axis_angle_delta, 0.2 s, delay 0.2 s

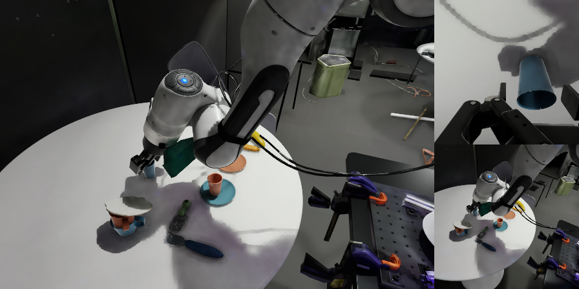R 764 5 43, 48 -13 -87, 25 97 0, 66. Camera 390 455 533, 27 -75 -60, -94 -33 0

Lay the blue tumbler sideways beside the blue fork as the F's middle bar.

position: 0.0 0.0 0.0; rotation: -0.54 0.28 0.79 0.3; gripper: 2.6
